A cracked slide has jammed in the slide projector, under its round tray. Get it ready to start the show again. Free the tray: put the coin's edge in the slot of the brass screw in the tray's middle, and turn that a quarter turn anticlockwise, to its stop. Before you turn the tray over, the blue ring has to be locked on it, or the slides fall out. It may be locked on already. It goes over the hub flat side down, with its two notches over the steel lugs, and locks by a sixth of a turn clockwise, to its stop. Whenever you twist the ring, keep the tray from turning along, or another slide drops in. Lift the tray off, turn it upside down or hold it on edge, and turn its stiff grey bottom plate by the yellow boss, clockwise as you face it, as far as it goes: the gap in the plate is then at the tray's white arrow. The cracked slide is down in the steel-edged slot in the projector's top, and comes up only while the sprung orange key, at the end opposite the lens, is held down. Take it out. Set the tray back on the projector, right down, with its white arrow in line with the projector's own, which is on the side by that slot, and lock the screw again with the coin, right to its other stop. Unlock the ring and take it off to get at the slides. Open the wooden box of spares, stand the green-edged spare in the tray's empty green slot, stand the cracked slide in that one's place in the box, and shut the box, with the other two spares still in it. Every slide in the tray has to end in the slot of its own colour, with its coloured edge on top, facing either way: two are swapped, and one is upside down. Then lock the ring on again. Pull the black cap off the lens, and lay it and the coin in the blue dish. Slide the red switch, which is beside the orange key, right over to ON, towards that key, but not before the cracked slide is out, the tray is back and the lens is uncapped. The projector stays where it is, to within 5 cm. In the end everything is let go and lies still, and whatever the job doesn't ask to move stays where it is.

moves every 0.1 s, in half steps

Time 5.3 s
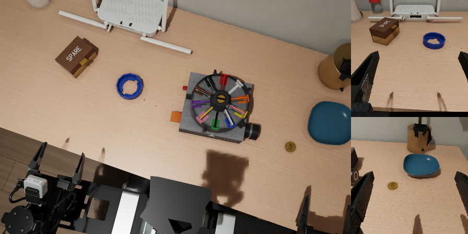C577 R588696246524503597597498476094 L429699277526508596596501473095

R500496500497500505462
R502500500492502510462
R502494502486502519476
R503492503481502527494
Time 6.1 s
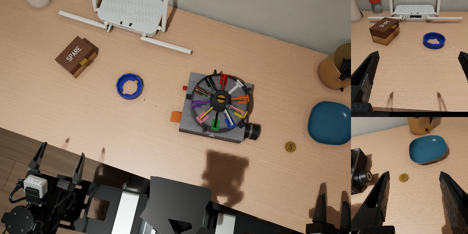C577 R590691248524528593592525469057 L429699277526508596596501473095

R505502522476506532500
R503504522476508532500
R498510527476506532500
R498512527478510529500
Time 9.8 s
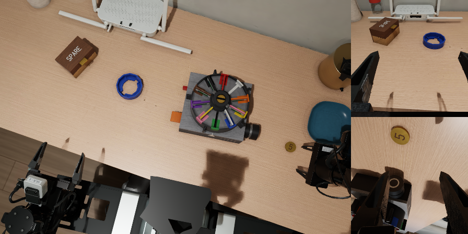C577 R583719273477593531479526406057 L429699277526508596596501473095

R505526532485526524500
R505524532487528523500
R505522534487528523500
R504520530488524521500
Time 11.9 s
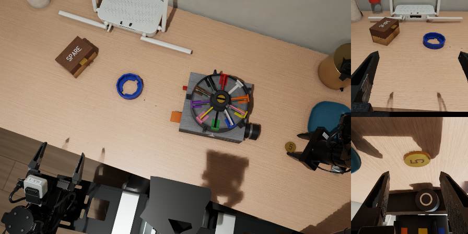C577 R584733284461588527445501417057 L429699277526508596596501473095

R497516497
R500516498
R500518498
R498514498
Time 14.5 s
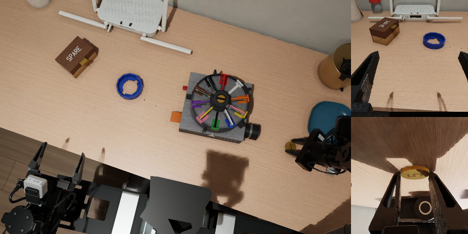C577 R583737283460587528445501417031 L429699277526508596596501473095

R504504499
R504504499
R502504500
R502504500
R502504500
R504504499
R504504499
R502504500
R502504500
R502504500
R502504500
R502504500
R502504500
R504494499
R504484499
R497464503503496495490
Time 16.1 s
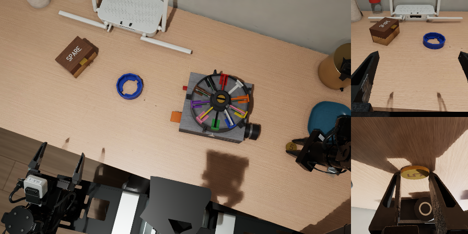C577 R584737283461588526444500417031 L429699277526508596596501473095

R489444506505492493490
R478434519513484485490
R471436525518478478490
R462442523517474476490
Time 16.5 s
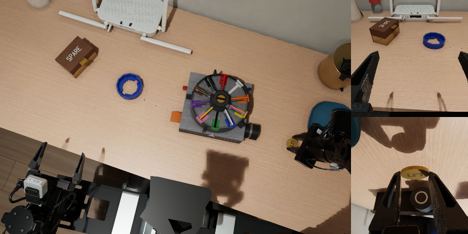C577 R581728285471592526454510412031 L429699277526508596596501473095

R458446521517472476490
R456448524517470476490
R456448522517470476490
R456450522517472476490
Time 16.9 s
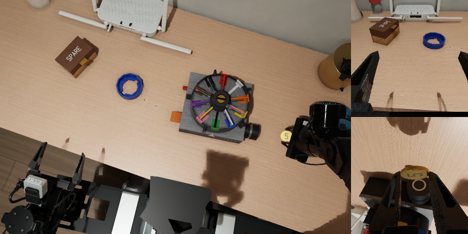C577 R575722289483594529472524407031 L429699277526508596596501473095

R456450522515472476490
R456454522515470476490
R458456521515470476490
R457458518515470476490
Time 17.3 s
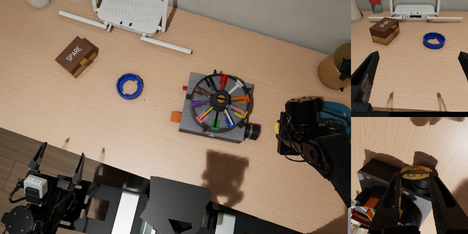C577 R568714293498593537499537407031 L429699277526508596596501473095

R457460518513472477490
R455464518513472477490
R455466520513472477490
R455468518511470477490
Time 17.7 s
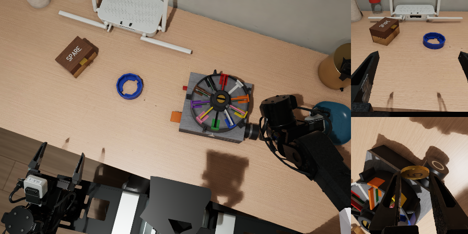C577 R561708297510589545524542412031 L429699277526508596596501473095

R457468518511470477490
R457470518513472477490
R459472517513474477490
R457474518511472477490
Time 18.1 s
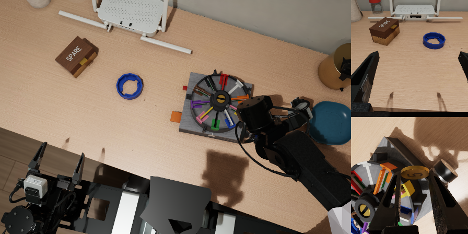C577 R554703301518582554549540422031 L429699277526508596596501473095

R457474519511472477490
R457474519513472477490
R457474519513474477490
R459476517511474477490
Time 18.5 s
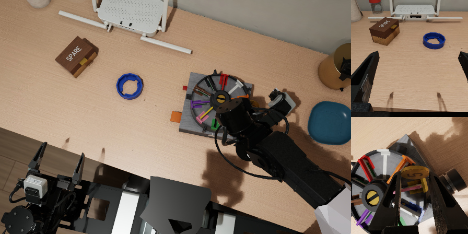C577 R548700305523574563568534435031 L429699277526508596596501473095

R457478518511472477490
R459480519513472477490
R459482517513474477490
R461486517511474477490
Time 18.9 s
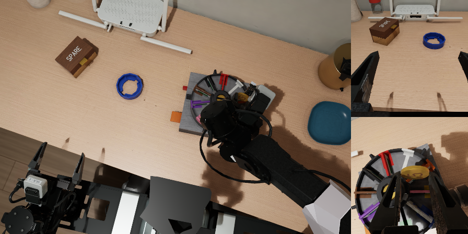C577 R540696310524562575586522454031 L429699277526508596596501473095

R461488517509472477490
R463486516512474479490
R466486513512478481490
R475492507508484488490
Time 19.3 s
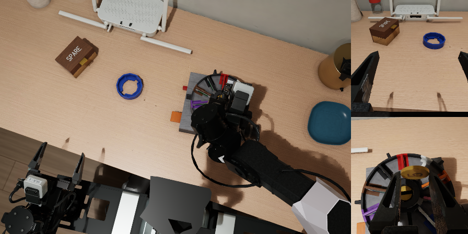C577 R533694313522552583595508470031 L429699277526508596596501473095

R478498505504486491490
R481498506506486490490
R482500504507488492490
R489504498503494497490
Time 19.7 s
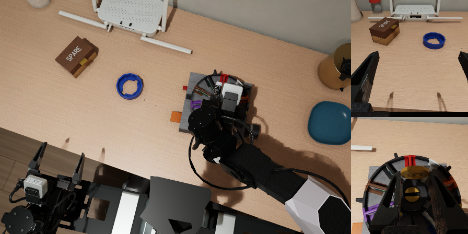C577 R530696314520548586597501477031 L429699277526508596596501473095

R493506495
R493506495500496502490
R493506495
R495502495
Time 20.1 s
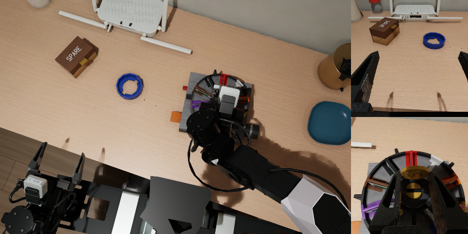C577 R529698314519547586597501478031 L429699277526508596596501473095

R495496497
R498492498
R498492498
R496492501
R496490501
R498492500
R500494498
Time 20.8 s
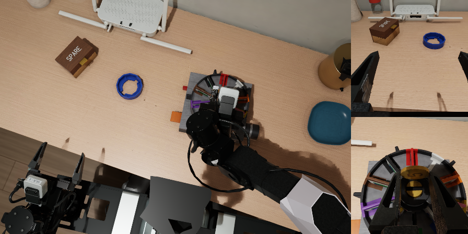C577 R529698313519548586598501478031 L429699277526508596596501473095

R500496498
hold
hold
hold
R501504496494498499490
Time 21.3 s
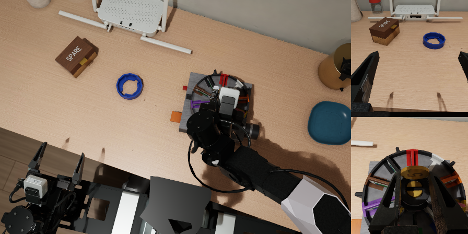C577 R529698313518548586598501479031 L429699277526508596596501473095

R500506490488498501490
R500506492492500502490
R499504496
R499504496
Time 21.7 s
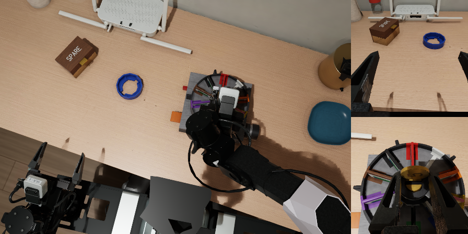C577 R529699312517552584598500480031 L429699277526508596596501473095

hold
hold
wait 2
R500504498
R499508496
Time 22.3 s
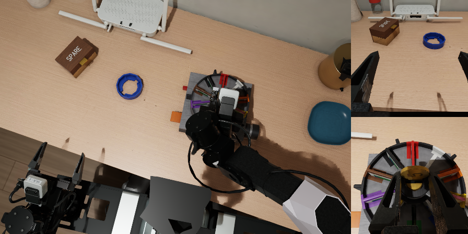C577 R529700311517552584598501480031 L429699277526508596596501473095

R499510496
R499510496
R500508498
R500508498
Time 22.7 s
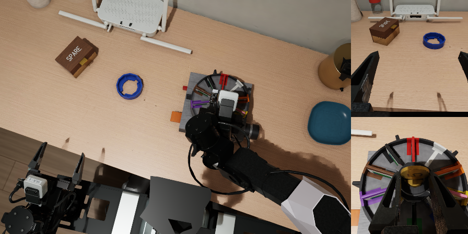C577 R528701311517552584598501480031 L429699277526508596596501473095

R500506502
R501504504
R501504506
R501504506
R500504502
R500504498
R499504496
R501504494
R502506498
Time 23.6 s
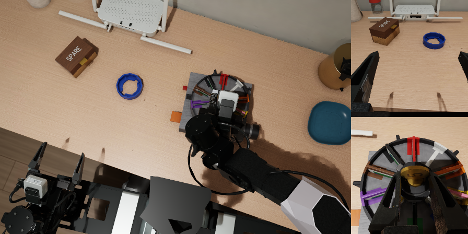C577 R528701311516552584598501480031 L429699277526508596596501473095

R502508502
R502510502
R502512500
R502510500
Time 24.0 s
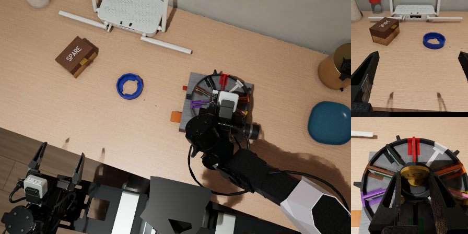C577 R528701311516551584598502480031 L429699277526508596596501473095

R502508500
R502508500
R502508500
R502508500
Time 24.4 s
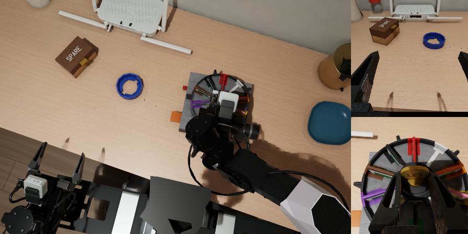C577 R528701311516551584598503480031 L429699277526508596596501473095

R500506500
R500506500
R500504500
hold
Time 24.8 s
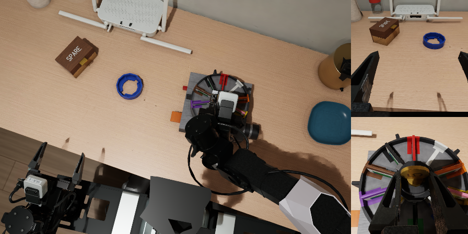C577 R528702311517551584598502480031 L429699277526508596596501473095

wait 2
R500500500500492500490
R500500500500484500490
R500502500500472502490
R502502500500464502490
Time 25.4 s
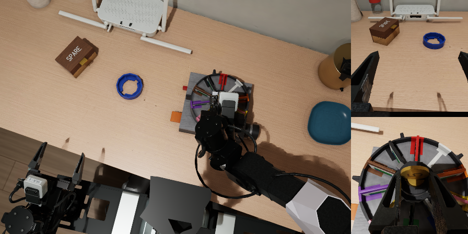C577 R528702311505551586600500495031 L429699277526508596596501473095

R502502498498462502490
R502502500498464502490
R504502499500464502490
R504502499500462502490
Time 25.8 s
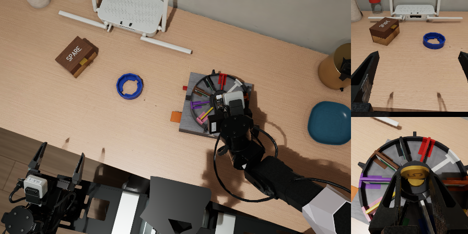C577 R528702311481552583597500522031 L429699277526508596596501473095

R504502501500462502490
R504502501500464500490
R505502503500464500490
R505502503500464500490
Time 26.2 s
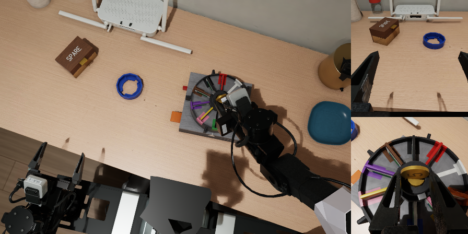C577 R528702310458551575587500549031 L429699277526508596596501473095

R505500503500464500490
R505502505500464500490
R505504505500464500490
R505502505500464500490
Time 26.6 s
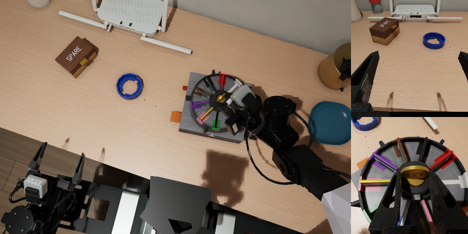C577 R528702310439551561570499571031 L429699277526508596596501473095

R505504505498464500490
R505504505498464498490
R506504507498464498490
R506504507498466500490
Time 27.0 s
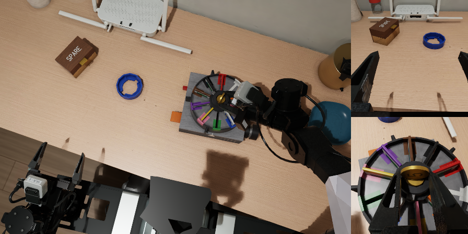C577 R528702310425551542548498588031 L429699277526508596596501473095

R504502507498466500490
R504502507500464500490
R501504506498464498490
R502502508498464498490
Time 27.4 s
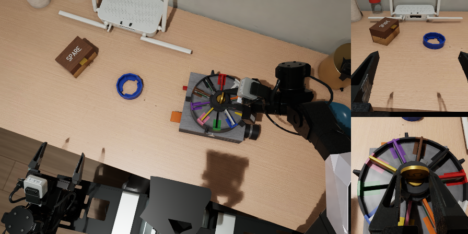C577 R528702310417551523525497597031 L429699277526508596596501473095

R502504508496468499490
R502504508496472501490
R502504508498484500490
R502504508
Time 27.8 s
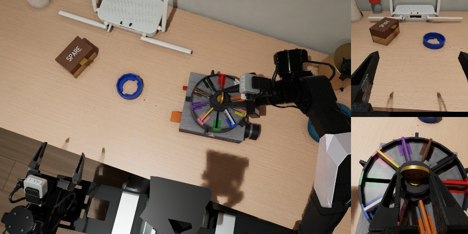C577 R529702310414551505505500600031 L429699277526508596596501473095

R501502506502504498490
R501500504502508498490
R499488504503512497490
R498476502503514497490
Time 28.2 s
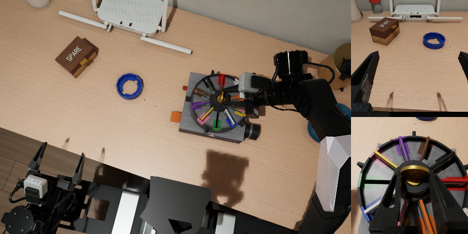C577 R529702310415552509512502599031 L429699277526508596596501473095

R495466503506522499490
R491462504506528501490
R491472498508514500490
R495484497506502501490
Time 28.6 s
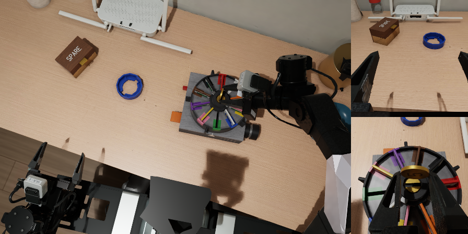C577 R527697311417552521525501597031 L429699277526508596596501473095

R498496500
hold
R498496502
R498494502
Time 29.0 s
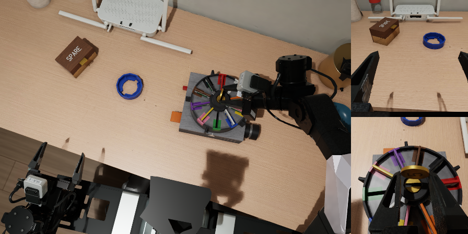C577 R527697311417552521525500597031 L429699277526508596596501473095

R500496502
hold
R502492498500500498490
R501488496499500496490
R504486481497500486490
R507486468495500478490
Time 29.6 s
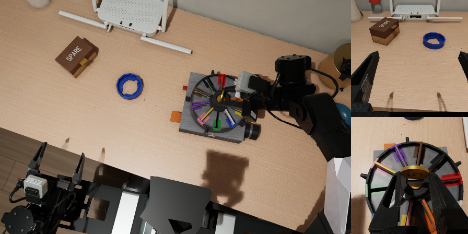C577 R528697309422559520526501597031 L429699277526508596596501473095

R508488453494500471490
R511496446492500465490
R512506440490500465490
R512510440488500466490
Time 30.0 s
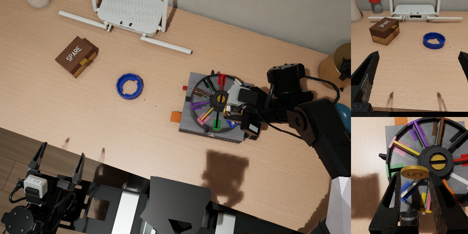C577 R531698299439577517527500596031 L429699277526508596596501473095

R512514440488500464490
R512518440488500464490
R510522441488500464490
R512524440488500464490
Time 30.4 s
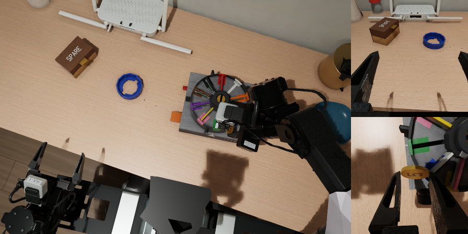C577 R534702290459590513529500596031 L429699277526508596596501473095

R512530440488500464490
R512534440488500464490
R513540438486498462490
R513544438486498462490
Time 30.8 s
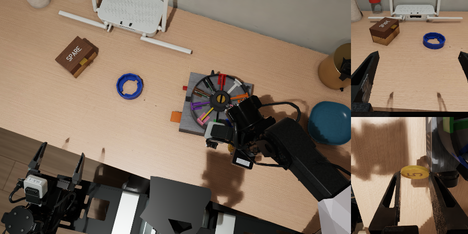C577 R537710277487599505531499595031 L429699277526508596596501473095

R513548438486500462490
R515554437483500461490
R510534459489498476490
R508536461489498476490
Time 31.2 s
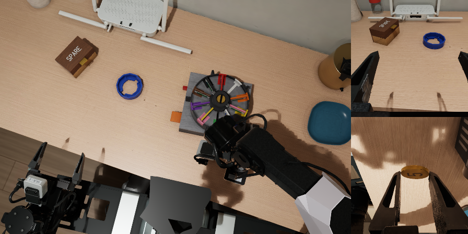C577 R539718268509600497532500595031 L429699277526508596596501473095

R513544454489502470490
R510536461491498475490
R511540467489496480490
R511540473494500481490
